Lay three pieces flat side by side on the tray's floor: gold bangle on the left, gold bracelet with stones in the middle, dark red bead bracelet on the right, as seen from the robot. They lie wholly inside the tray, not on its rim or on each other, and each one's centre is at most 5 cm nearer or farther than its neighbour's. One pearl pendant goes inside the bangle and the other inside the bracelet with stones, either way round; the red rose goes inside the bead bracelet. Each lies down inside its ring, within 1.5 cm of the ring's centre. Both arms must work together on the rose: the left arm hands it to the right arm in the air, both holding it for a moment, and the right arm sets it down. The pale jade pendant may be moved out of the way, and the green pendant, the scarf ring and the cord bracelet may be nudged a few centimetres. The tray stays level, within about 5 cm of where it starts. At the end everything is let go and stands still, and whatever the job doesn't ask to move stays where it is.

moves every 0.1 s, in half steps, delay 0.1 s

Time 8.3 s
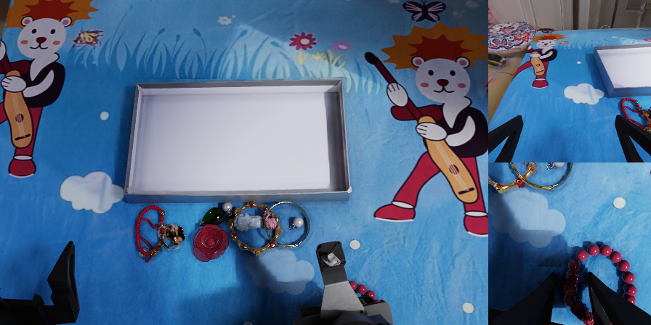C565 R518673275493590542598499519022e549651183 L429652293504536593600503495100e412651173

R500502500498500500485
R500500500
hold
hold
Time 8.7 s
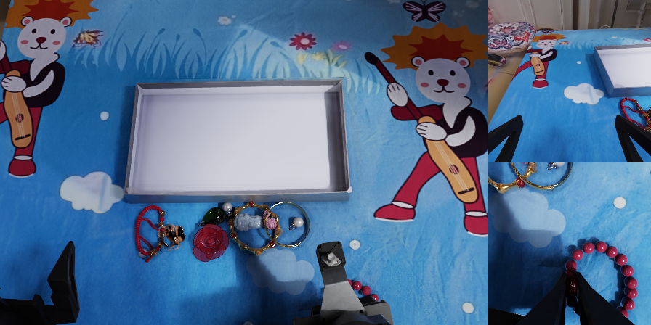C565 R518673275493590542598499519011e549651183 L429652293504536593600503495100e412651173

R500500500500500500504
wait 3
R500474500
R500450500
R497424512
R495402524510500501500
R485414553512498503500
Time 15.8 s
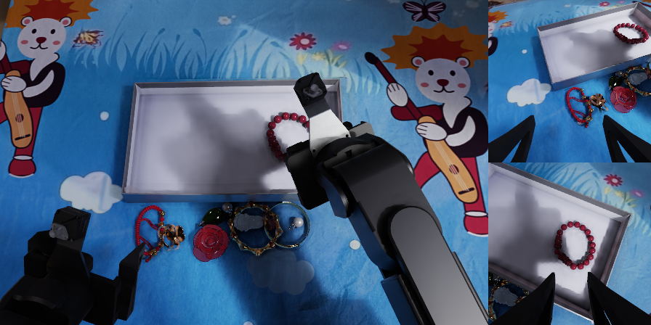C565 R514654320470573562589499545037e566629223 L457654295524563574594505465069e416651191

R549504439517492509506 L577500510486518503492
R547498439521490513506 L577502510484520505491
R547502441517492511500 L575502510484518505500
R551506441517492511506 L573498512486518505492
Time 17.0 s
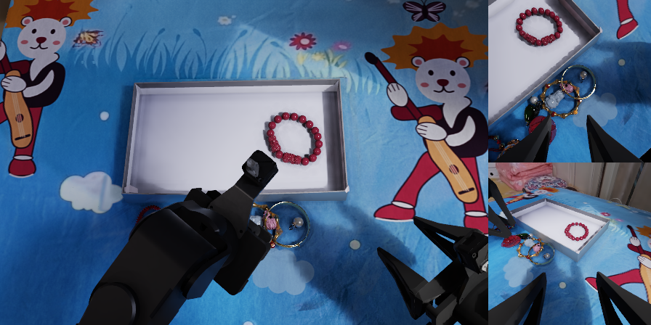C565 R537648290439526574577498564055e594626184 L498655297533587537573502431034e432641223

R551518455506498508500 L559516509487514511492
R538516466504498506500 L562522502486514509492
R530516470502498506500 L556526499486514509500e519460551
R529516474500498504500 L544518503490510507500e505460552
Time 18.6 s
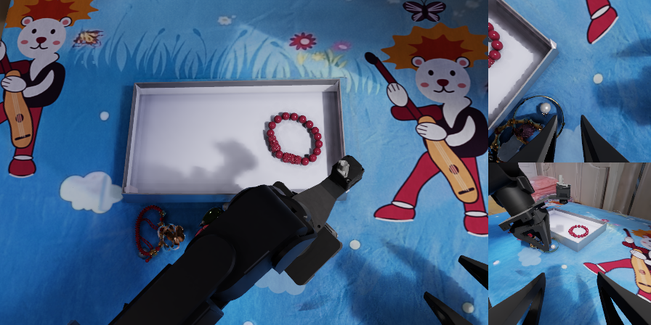C565 R546650281434517573574500567055e599622175 L513666297531592523563498423025e435630239

L488500509
L490500509
L492500506
L496500504
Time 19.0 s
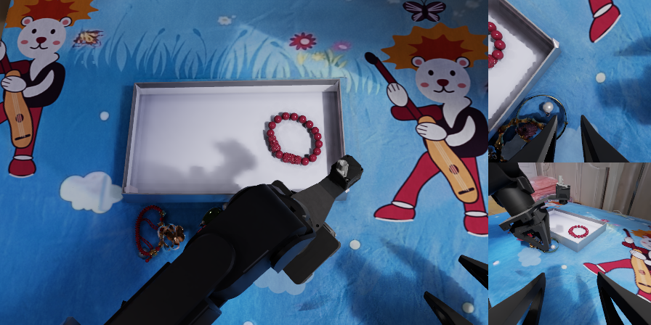C565 R547650281434517573574500567055e599623175 L512666298530593523564499423025e434629240

hold
hold
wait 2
L498512498
L496520496
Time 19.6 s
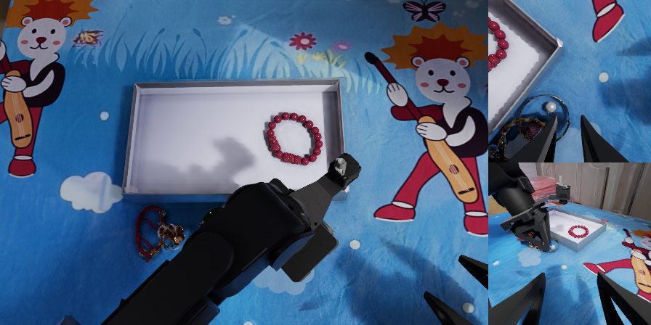C565 R547650281434517573574500567055e599623175 L512666299530592524564499423025e434629240

L494524494
L494526492
L495526490e490496505
L495526490e488494507
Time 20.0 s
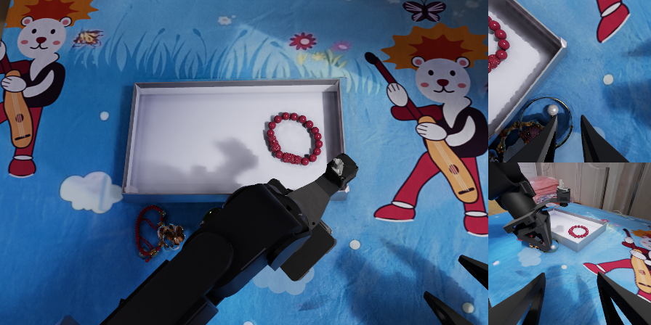C565 R547650281434517573574500567055e599623175 L512669299531592524564498424025e433629241

L492524494
L496514502
L502510500
L502506498
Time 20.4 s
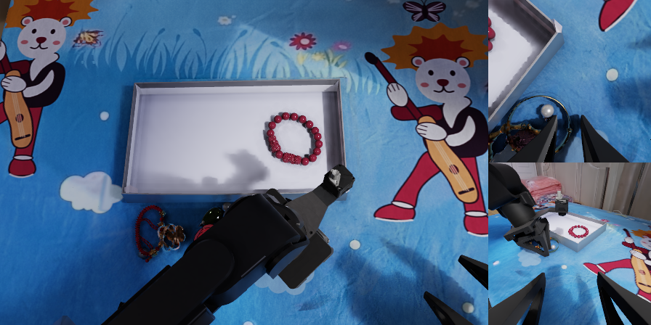C565 R547650281434517573574500567055e599623175 L511673298530592524564499423025e432628241

L502504498
L502504498
L502504498
L502504498
L502504498
L502504498
L502504496
L502504496500500500475
L500504498500502500475
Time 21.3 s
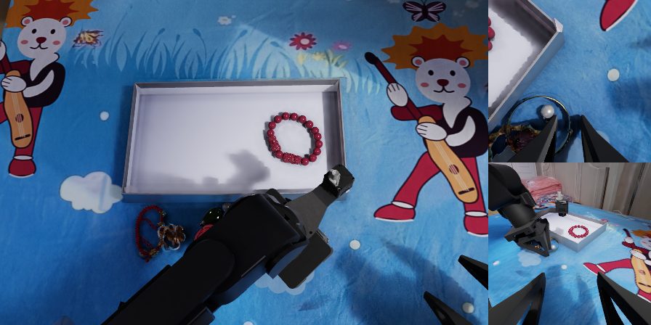C565 R547650281434517573574500567055e599623175 L511673299529592524565499424011e432628241

L504504494498502500490
L502502496
L502502496
hold
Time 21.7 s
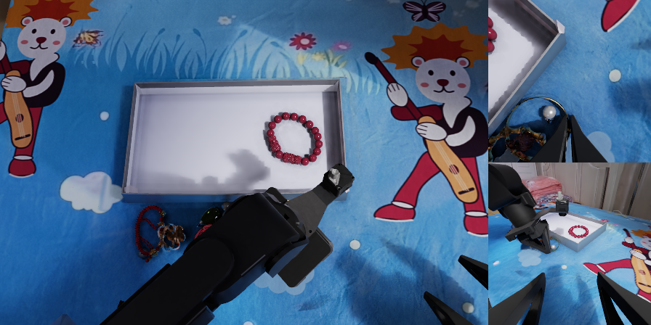C565 R547650281434517573574500567055e599623175 L511673299530592524564500423004e432628241

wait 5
L500478498
L500452498
L504424506
L507404512508502494497
L482410539510498493497
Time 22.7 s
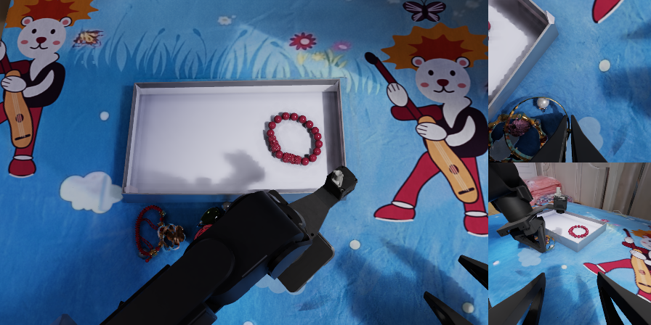C565 R547650281434517573574500567055e599623175 L510666295526595519564498423004e431626243

L457426559510496493497e454458539
L445452555508494498497e448458537
L437468560512496503497
L451478549508500498497
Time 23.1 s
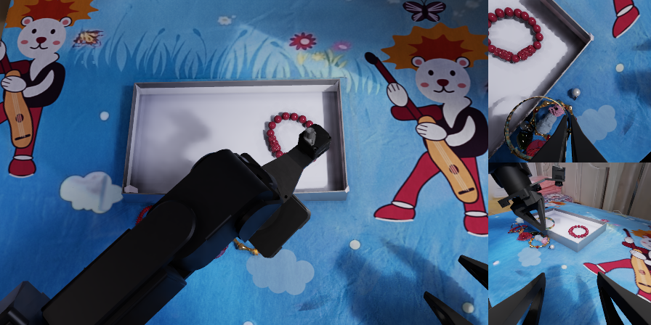C565 R547650281434517573574500567055e599623175 L501658305527594522566498425004e425621247

L447482553506498498497
L453484547504494500497
L447482551504492500497
L449482551504496498497e467466520
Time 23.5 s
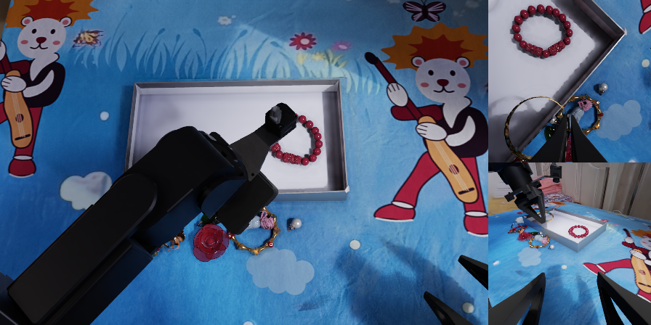C565 R547650281434517573574500567055e599623175 L494658310528593522566498425004e419618249

L436480562504492500497e461460522
L441482554506494504497
L452488543504496500497
L453490545504496498497
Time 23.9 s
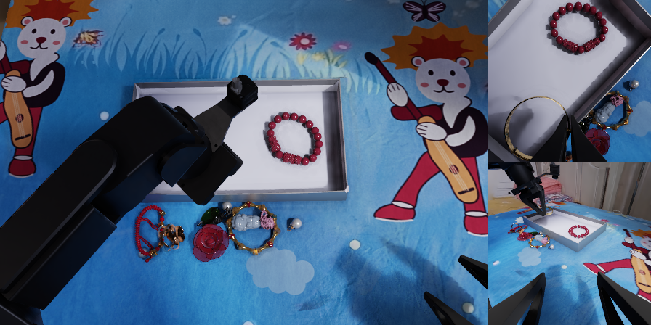C565 R547650281434517573574500567055e599623175 L485658318528593523567498426004e414613252

L435484560504492500497
L445480549504492500497
L460504540504494500497
L478524529
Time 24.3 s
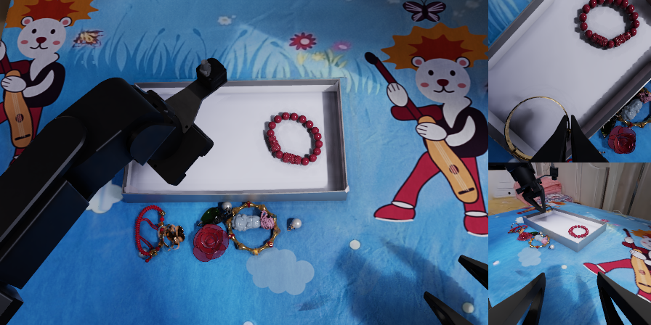C565 R547650281434517573574500567055e599623175 L476659325528593525569499428004e412610253

L473530526
L485524519
L495516516
L505510512
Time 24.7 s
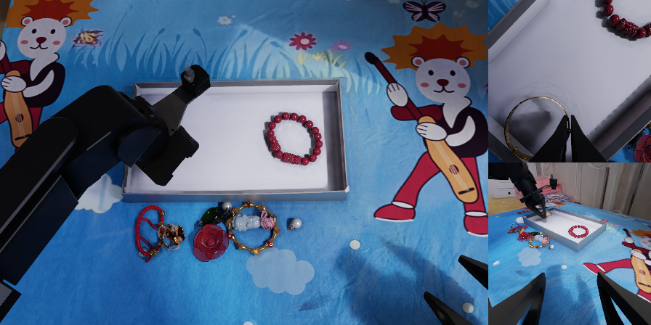C565 R547650281434517573574500567055e599623175 L470667328527593524571498430004e412610254

L513506509
L516502507
L514498507
L512500507
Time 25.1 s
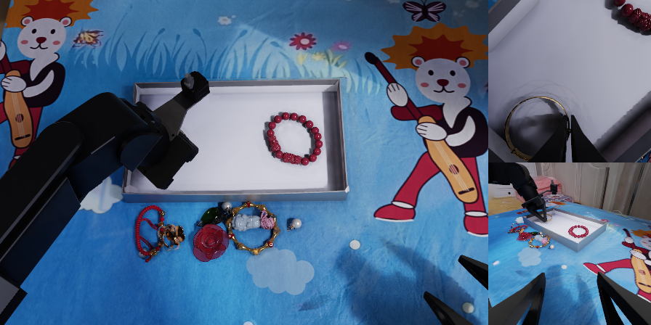C565 R547650281434517573574500567055e599623175 L470671328526593524571498430004e413610254

L512502505
L512502505
L514500505
L512498503
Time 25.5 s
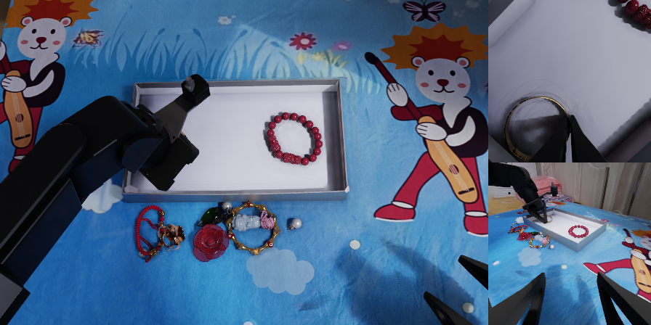C565 R547650281434517573574500567055e599623175 L470672329527593525571499430004e414610254

L512498501
L510496503504502500516
L510496503504502500516
L512494501502502500513
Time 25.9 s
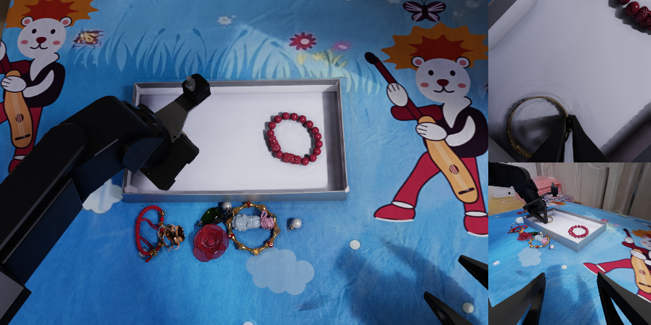C565 R547650281434517573574500567055e599623175 L471672329527593526570499429017e414610254

L508494502
L506494504
L502496502
hold
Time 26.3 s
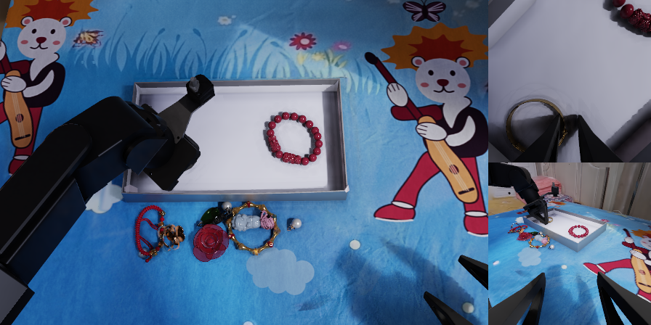C565 R547650281434517573574500567055e599623175 L472672329527593526570499429019e414610254

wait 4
L502472500
L502446500
L512420493504510498500
L511410485506518502500
L511432477508526504500
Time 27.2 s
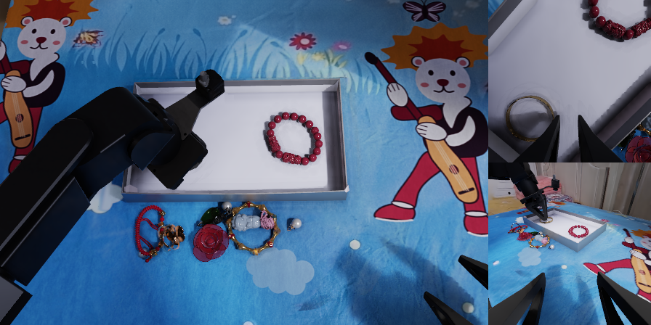C565 R547650281434517573574500567055e599623175 L475662325525594522566500425019e413609254

L522458469508534504500
L524482459504536508507
L521492457505536510507
L520490459506534508506
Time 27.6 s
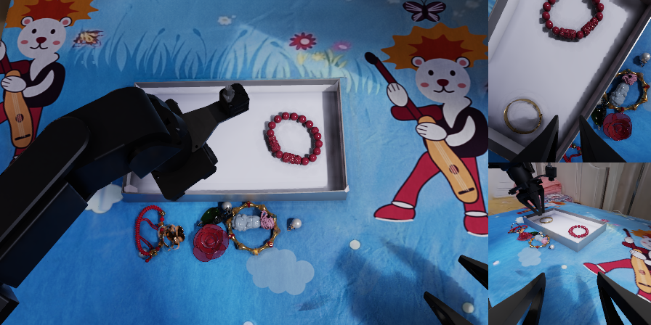C565 R547650281434517573574500567055e599623175 L481658317527594519544505410025e411608254

L518490459506534508500
L518490459506534508505
L518492459507534510500
L518504467508532508500
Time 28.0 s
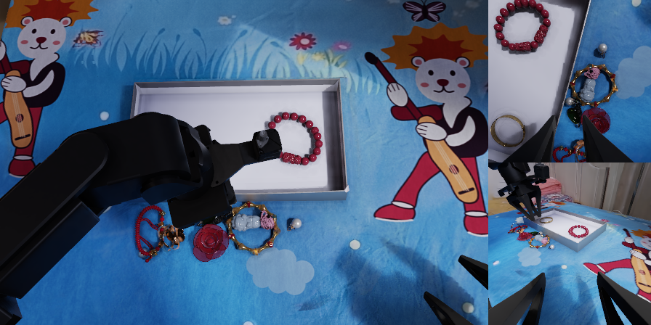C565 R547650281434517573574500567055e599623175 L487657307527595515520509402031e411608254

L519512477508526506500
L517516479504520504500
L509506489504512502500
L510510499
